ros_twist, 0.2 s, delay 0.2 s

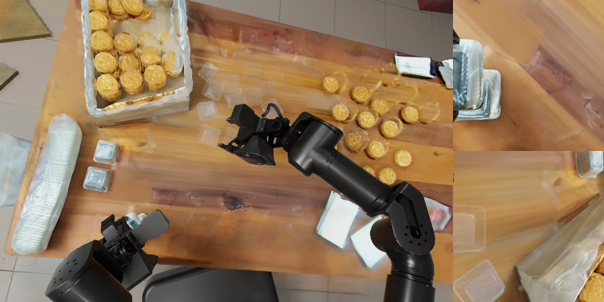R 639 -199 105, 40 48 -78, 77 -64 0, 78. L 471 147 121, 20 -17 -97, -95 -28 -15, 57. Camera 481 37 948, 12 -25 -96, -37 -91 19

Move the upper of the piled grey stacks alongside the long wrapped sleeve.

right_twist: {linear: {x: 0.000, y: 0.000, z: 0.000}, angular: {x: 0.00, y: 0.00, z: 0.00}}
right_gripper: {position: 0.079}
left_twist: {linear: {x: 0.003, y: 0.002, z: -0.001}, angular: {x: 0.00, y: 0.00, z: 0.01}}
left_gripper: {position: 0.055}
